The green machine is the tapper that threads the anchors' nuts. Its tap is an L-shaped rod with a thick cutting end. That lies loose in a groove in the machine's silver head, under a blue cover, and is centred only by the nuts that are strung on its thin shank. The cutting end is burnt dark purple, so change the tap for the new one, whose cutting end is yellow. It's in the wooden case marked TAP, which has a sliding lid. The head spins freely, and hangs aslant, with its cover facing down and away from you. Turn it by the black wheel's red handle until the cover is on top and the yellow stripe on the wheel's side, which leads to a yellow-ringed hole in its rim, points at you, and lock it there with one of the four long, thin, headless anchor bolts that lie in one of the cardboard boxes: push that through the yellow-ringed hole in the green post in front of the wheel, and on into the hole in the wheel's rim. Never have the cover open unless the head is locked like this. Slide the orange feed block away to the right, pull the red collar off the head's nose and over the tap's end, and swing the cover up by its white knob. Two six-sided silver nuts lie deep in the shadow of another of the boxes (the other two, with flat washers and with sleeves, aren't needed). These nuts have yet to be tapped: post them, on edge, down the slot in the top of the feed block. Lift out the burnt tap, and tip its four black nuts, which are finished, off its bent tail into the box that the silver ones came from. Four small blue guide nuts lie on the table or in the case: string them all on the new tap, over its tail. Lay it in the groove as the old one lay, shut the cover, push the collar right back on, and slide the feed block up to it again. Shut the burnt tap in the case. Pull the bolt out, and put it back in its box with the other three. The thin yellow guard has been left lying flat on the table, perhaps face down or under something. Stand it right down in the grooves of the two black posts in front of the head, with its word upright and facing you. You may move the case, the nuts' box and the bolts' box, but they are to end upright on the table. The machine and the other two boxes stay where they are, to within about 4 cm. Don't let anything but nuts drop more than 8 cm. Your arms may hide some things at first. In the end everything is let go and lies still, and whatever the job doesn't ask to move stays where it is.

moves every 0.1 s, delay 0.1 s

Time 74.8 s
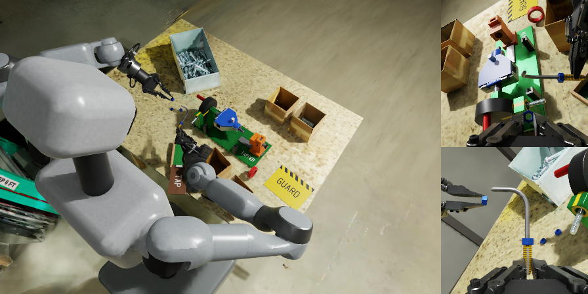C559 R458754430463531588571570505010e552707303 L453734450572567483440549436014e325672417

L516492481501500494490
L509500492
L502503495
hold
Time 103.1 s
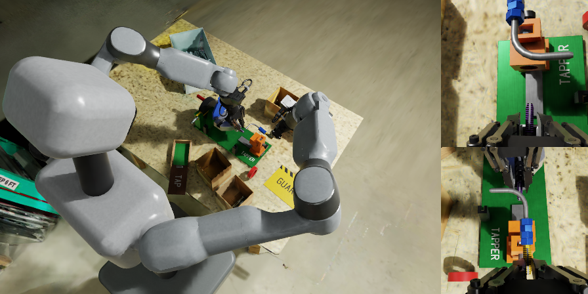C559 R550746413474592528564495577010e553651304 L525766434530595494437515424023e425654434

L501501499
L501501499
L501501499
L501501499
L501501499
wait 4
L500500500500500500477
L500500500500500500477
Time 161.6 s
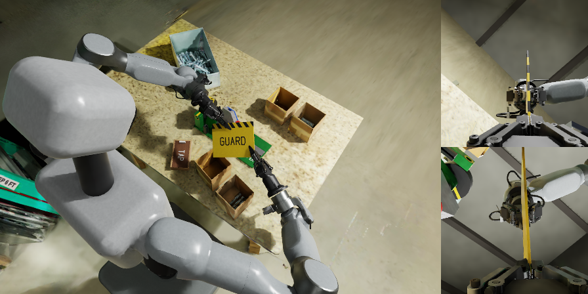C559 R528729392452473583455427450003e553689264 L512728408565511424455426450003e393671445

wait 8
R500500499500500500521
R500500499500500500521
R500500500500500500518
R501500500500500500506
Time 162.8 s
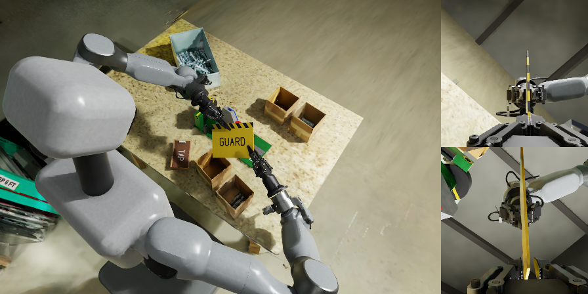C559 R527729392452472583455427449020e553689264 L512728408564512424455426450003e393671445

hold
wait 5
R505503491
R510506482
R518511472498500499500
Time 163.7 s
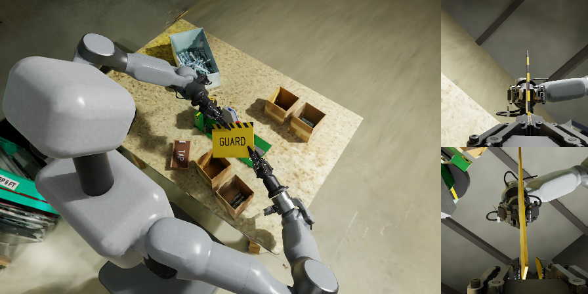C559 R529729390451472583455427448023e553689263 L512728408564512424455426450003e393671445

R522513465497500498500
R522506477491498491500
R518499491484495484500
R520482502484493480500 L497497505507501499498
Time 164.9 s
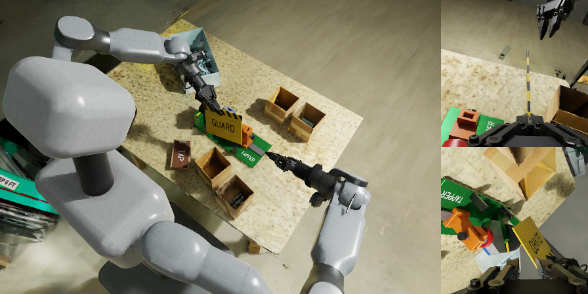C559 R543726382437538568429436470023e550676253 L503728425559553439442474422003e384652442

L490523518525507497498e491491497
L493524509516505498498e494501500
L496521502506502499498
L498513499
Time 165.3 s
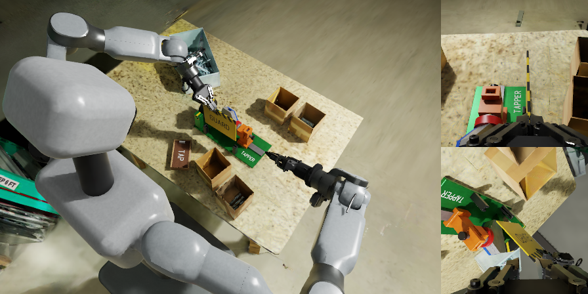C559 R543726382437538568429436470023e550676253 L500737431557567452436499423003e382649441

L498506500
hold
hold
L501504500501499501498
L502507499
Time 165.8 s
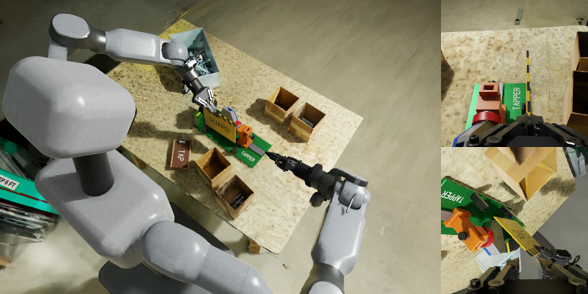C559 R543726382437538568429436470023e550676253 L500739431557567452436500423003e382650441

L501508497
L501509498
L501508499
L500508499
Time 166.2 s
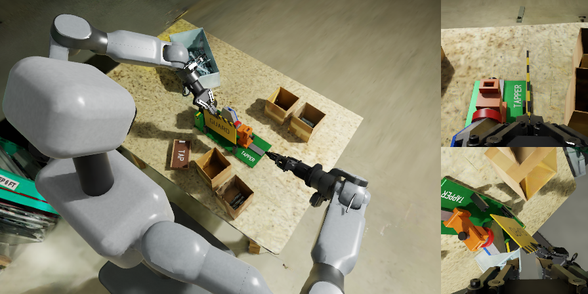C559 R543726382437538568429436470023e550676253 L500742431557568453436500423003e383651441

L500507500
L500507500
L499506501
L497505503
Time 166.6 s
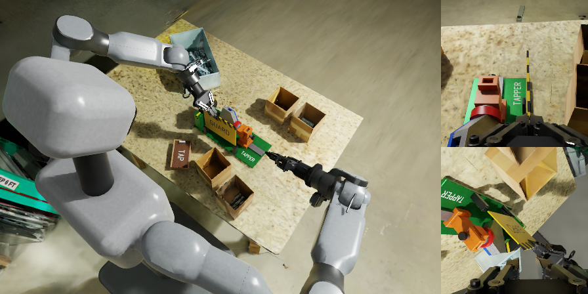C559 R543726382437538568429436470023e550676253 L500745431556568453436500423003e384652442

L497503502
L498501502
hold
hold
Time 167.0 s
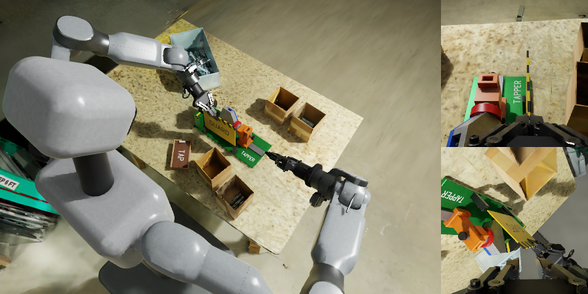C559 R543726382437538568429436470023e550676253 L500745431557568453436500423003e384652442

L500502500501499503498
L501504500502499504498
L501505499503500504498
L501506499503500504498
L501506499503500504498
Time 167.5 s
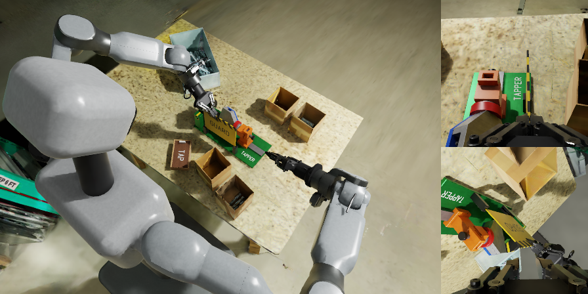C559 R543726382437538568429436470023e550676253 L500746431554571455437499422003e386651441

L501507498503500504498
L501505499502500503498
L500502500
L499502501
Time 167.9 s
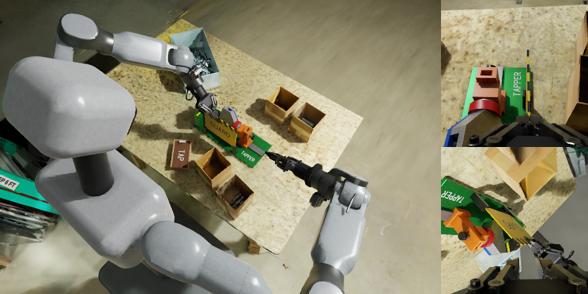C559 R543726382437538568429436470023e550676253 L501748430551574457437499422003e388650441

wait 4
L499505501501500501498
L499509500502501502498
L499513500
L499515501
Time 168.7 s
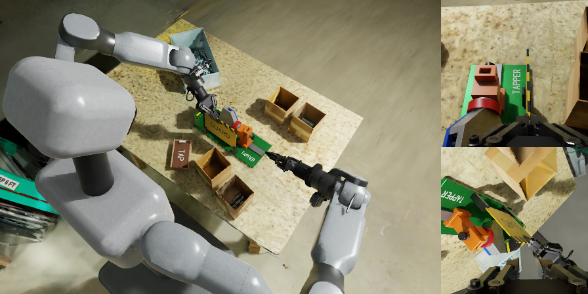C559 R543726382437538568429436470023e550676253 L501750430550576458436499423003e390650441

L499516501
L499515501
L500512500
L500510500
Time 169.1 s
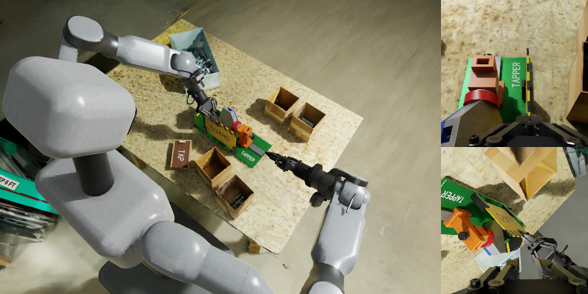C559 R543726382437538568429436470023e550676253 L501755430549576458436499423003e391652442

L500508500
L501506500
L501504499
L501502499
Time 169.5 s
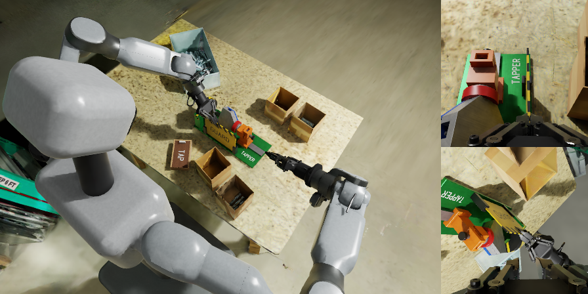C559 R543726382437538568429436470023e550676253 L501758430549576458436499423003e392653442

hold
hold
L501500499500500500522
L500500499500500500522
L501499499500500499518
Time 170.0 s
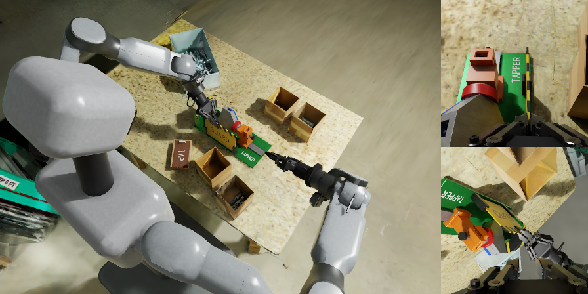C559 R543726382437538568429436470023e550676253 L501758430549576458436499423012e392653442

L501499499500500499505
hold
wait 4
L495491504
L490483509
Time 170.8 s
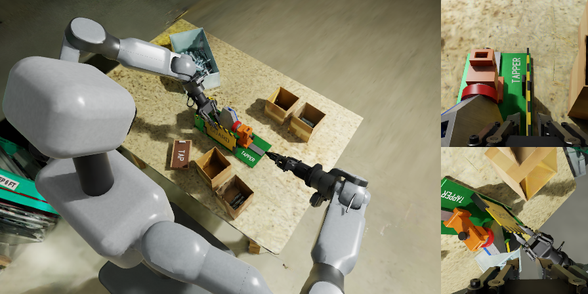C559 R543726382437538568429436470023e550676253 L500758430550576458436499423023e391653442

L484477517
L479476519
L472475525
L467475529
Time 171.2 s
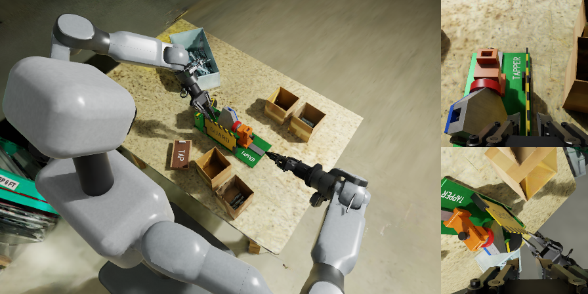C559 R543726382437538568429436470023e550676253 L493749436550576458436499423023e384650441

L472480526
L480485521
L490492510
L496498506
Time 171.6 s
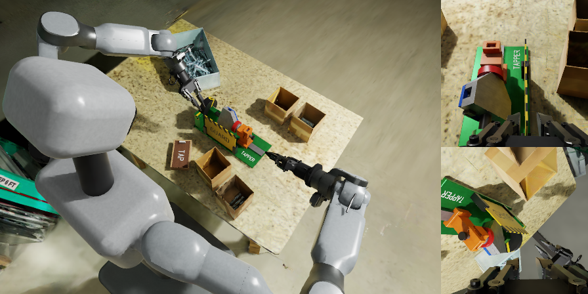C559 R543726382437538568429436470023e550676253 L484742444550576458436499423023e375648439

hold
hold
hold
hold
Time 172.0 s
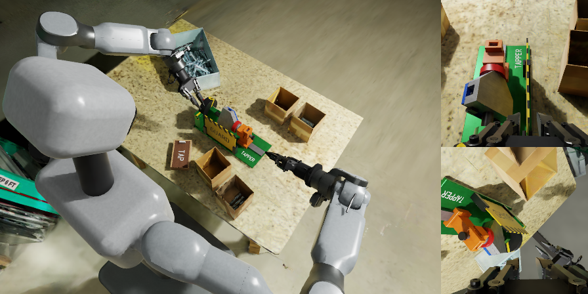C559 R543726382437538568429436470023e550676253 L483741445550576458436499423023e374647439

hold
hold
hold
hold
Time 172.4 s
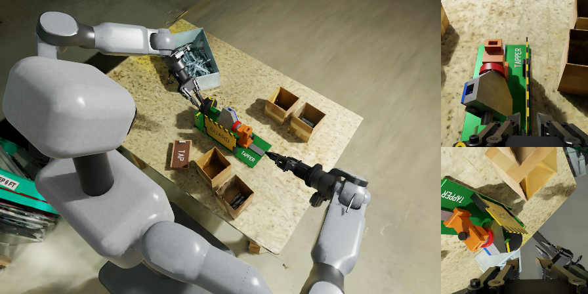C559 R543726382437538568429436470023e550676253 L483742445550576458436499423023e374647439

hold
hold
hold
hold
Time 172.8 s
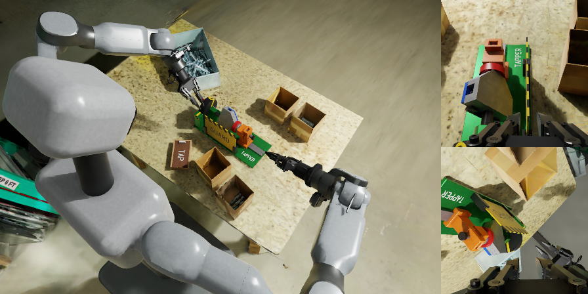C559 R543726382437538568429436470023e550676253 L483742445550576458436499423023e374647439

done
